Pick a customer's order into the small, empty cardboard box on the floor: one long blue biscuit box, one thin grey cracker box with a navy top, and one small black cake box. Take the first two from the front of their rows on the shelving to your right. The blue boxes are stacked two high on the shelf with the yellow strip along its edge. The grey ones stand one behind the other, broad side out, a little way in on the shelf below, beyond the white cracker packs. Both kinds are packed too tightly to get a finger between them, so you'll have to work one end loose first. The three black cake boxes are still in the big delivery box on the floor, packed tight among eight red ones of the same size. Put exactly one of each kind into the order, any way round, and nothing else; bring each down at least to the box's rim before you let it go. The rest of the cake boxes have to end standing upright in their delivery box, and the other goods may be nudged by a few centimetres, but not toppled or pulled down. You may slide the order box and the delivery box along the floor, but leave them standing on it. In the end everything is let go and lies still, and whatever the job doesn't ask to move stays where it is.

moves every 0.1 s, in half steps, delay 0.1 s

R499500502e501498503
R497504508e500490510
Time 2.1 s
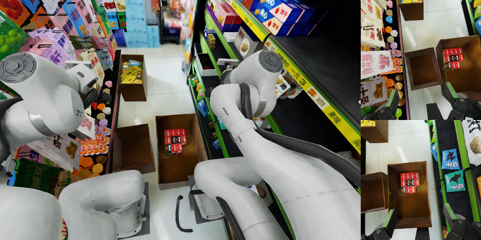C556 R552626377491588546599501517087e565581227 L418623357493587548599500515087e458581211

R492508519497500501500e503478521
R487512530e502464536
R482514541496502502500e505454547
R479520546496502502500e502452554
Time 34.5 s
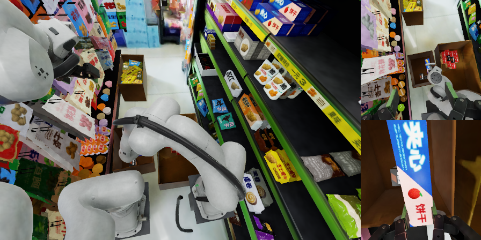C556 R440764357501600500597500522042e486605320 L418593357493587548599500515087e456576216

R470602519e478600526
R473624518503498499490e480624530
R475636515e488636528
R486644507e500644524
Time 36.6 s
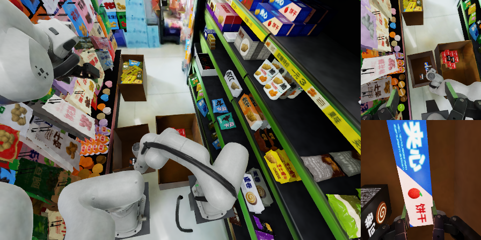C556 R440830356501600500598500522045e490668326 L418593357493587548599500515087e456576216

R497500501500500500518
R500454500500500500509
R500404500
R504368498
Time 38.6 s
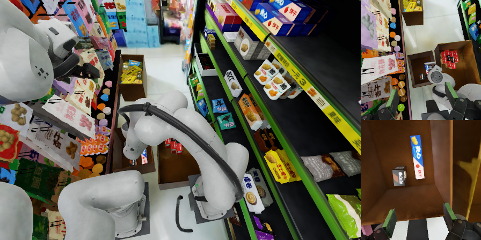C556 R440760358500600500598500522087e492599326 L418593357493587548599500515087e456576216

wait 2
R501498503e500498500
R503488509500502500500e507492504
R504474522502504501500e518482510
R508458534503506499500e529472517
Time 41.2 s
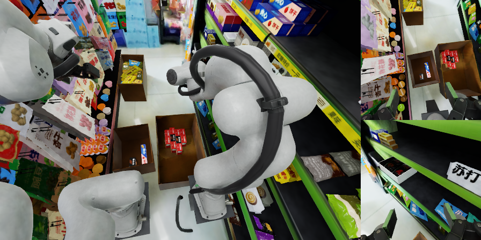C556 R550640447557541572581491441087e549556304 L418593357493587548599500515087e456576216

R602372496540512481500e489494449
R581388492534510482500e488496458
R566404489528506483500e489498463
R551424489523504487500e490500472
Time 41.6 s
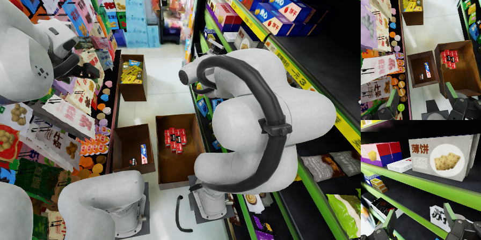C556 R571613446567512573574497433087e547554294 L418593357493587548599500515087e456576216

R534448489517502490500e492500480
R517470492509500494500e495500487
R503490495e497500493
hold
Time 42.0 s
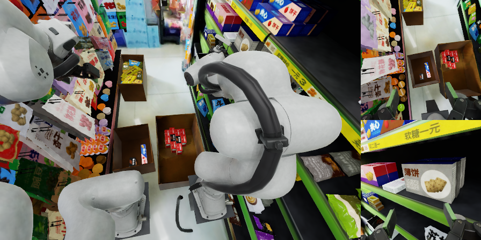C556 R577603445568500573573499432087e546554290 L418593357493587548599500515087e456576216

hold
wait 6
R528500505
R559500509
R579502512
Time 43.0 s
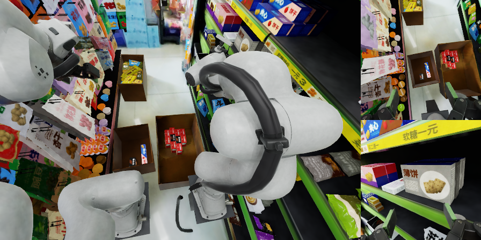C556 R581603444568500573573499432087e546554290 L418593357493587548599500515087e456576216

R550502512
R543502512
R555500511
R578502514
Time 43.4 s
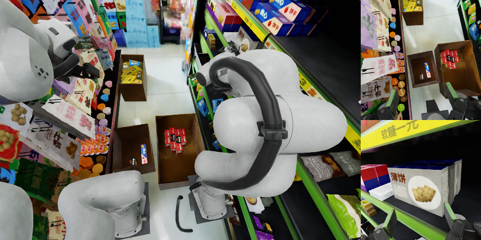C556 R593603446568500573573499432087e548554292 L418593357493587548599500515087e456576216

R551500513
R529500517
R527500521
R524502528
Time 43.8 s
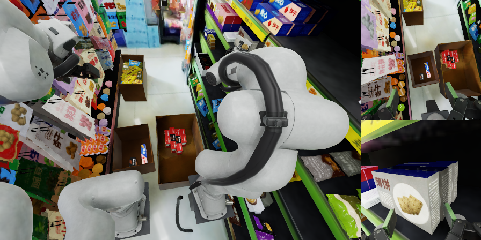C556 R603603448568500573573499432087e551554295 L418593357493587548599500515087e456576216

R508502532
R472498520
R458498508
R450500502
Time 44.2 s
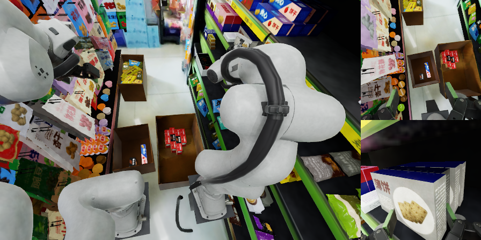C556 R602603453568500574574500432087e553555299 L418593357493587548599500515087e456576216

R452500499502500501500
R458500501500492500500
R460500502500486500500
R479498503500488500500
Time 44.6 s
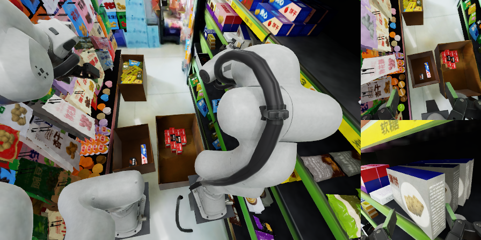C556 R592604453565500576576500435088e551554298 L418593357493587548599500515087e456576216

R482500502500490500500
R478500504500488500500
R473500504500486500500
R487498501500492500500
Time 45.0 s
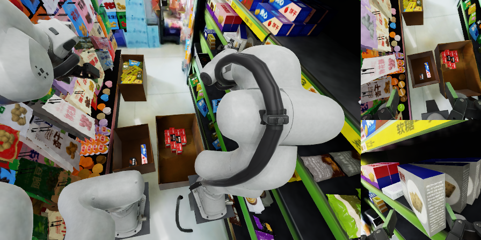C556 R587603454558500582582500442088e550554296 L418593357493587548599500515087e456576216

R491500503500494500500
R488500504500492500500
R483500503502490501500
R487498501502492501500
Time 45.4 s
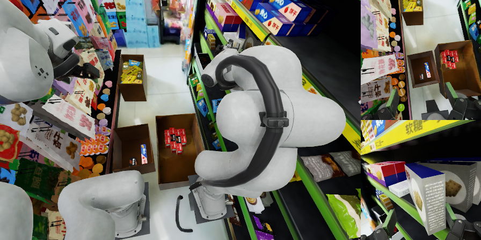C556 R584604454553500585585500447088e550554295 L418593357493587548599500515087e456576216

R484500502500492500500
R486500503
R494500501
hold
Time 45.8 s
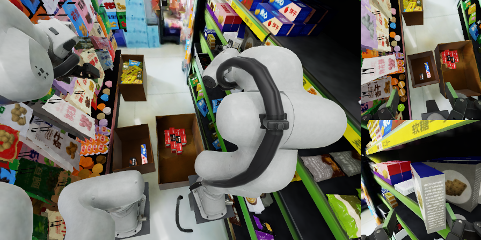C556 R582604455549500587587500451088e550554294 L418593357493587548599500515087e456576216

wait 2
R509498504500496500500
R520498506501492498500
R517500507500492500460
R507502504500498500460
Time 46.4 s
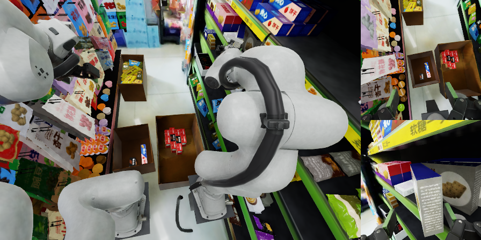C556 R584603455546500589589500454086e550554294 L418593357493587548599500515087e456576216

R495500504500500500460
R499500502500500500460
R502502501500500500460
R499500502500500500460
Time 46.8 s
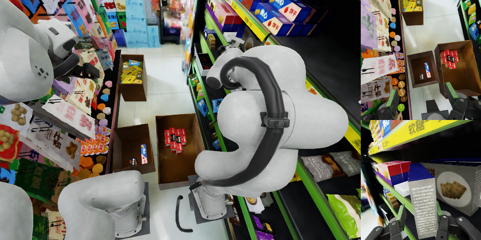C556 R584603455546500589589500454051e551554295 L418593357493587548599500515087e456576216

R499500502500500500460
R499500502500500500464
R502500501500500500471
R502500501500500500471
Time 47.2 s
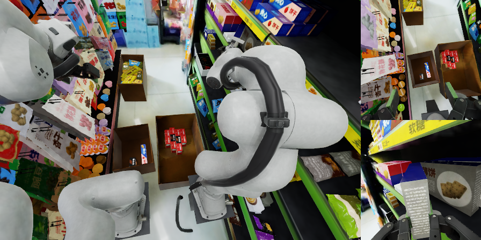C556 R584603455546500589589500454029e551554295 L418593357493587548599500515087e456576216

R502500501500500500471
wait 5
R500498500
hold
hold
hold
R498496499
hold
hold
R491490492
R483482486
R456482480500494500490
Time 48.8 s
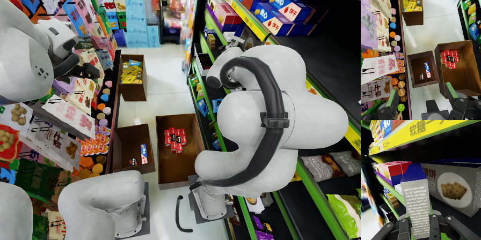C556 R583602455545500589589500455029e550554294 L418593357493587548599500515087e456576216

R436492476500490500490
R452498482500494500490
R458498484500494500490e504500476
R454496486499494502490e507500478
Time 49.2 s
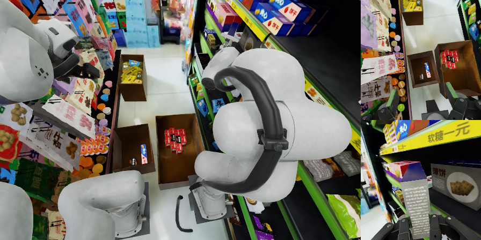C556 R573600451541500591591500459029e548554288 L418593357493587548599500515087e456576216

R445496482499492502490
R473496486
R482500490498498499490
R477502494498496499490
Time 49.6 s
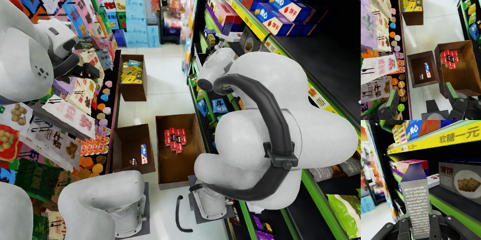C556 R565599449537501593593500463029e548554284 L418593357493587548599500515087e456576216

R471498493
R480496491502498501490
R486500493
R487500494500498500490
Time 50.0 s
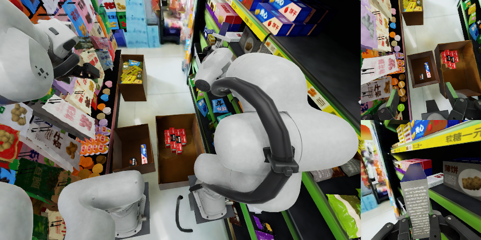C556 R560599448535502594594500465029e547554283 L418593357493587548599500515087e456576216

R487498494
R486496493500498500490
R485498494e510500492
R491500496e511500495
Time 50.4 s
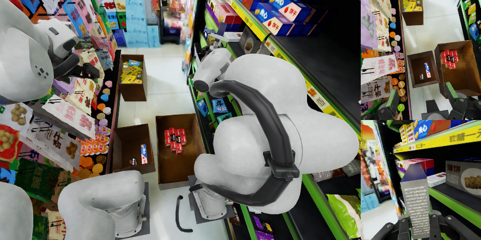C556 R557599447533502594594500467029e547554282 L418593357493587548599500515087e456576216

hold
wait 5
R499502502e502500501
R492506504497498501490e503500507
R483514510496498502490e505498513
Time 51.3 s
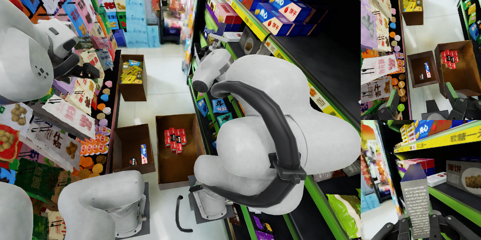C556 R556599446533502594594500467029e548554282 L418593357493587548599500515087e456576216

R473520515492500504490e507498522
R464528521491500506490e509498530
R454532525488500507490e507498536
R449540526486500507490e505500542
